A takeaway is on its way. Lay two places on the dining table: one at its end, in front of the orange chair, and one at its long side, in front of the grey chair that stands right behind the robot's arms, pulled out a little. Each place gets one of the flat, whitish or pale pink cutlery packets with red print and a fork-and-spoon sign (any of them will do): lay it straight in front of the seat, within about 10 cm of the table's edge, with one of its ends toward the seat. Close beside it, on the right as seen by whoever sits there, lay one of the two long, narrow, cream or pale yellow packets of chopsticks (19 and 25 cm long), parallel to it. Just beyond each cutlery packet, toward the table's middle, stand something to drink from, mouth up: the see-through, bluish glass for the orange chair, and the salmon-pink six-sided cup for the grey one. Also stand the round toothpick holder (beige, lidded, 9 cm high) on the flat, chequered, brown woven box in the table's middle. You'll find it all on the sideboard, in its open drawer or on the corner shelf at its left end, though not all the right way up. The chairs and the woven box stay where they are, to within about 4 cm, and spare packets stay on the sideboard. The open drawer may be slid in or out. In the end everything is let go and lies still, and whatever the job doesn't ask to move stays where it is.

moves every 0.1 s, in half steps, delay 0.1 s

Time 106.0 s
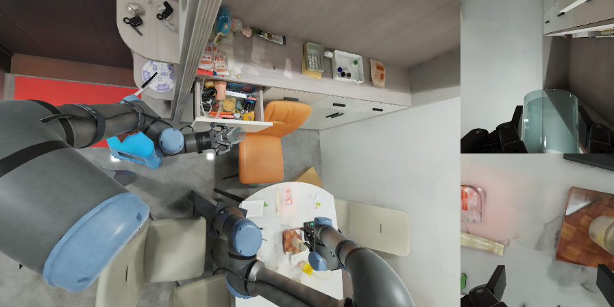C569 R700729158506600506530504405087 L576680285598500520480500598054

R508424754499474503500
R482422761499474503500
R452420758499472503500
R426418753499472503500
R400418740498472504500
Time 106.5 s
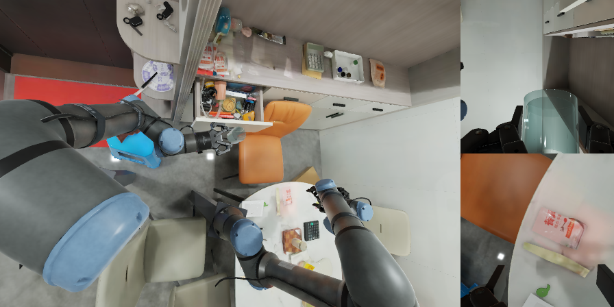C569 R697712216502600506550504413087 L576680285598500520480500598054

R374418725497472502500
R351420706498472501500
R334420686498474501500
R323424663498474501500
R314424640497474499500
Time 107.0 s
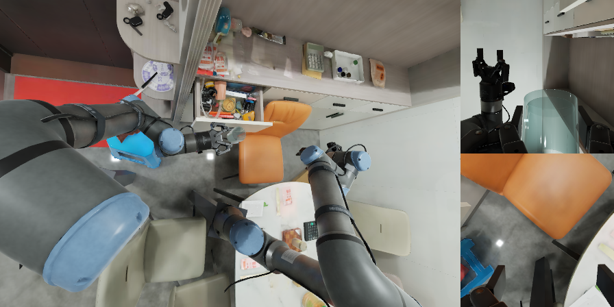C569 R666694264499600504567504426087 L576680285598500520480500598054

R309428613497474499500
R310432588497476499500
R313436566497476499500
R320440546497476499500
R328442529497478499500
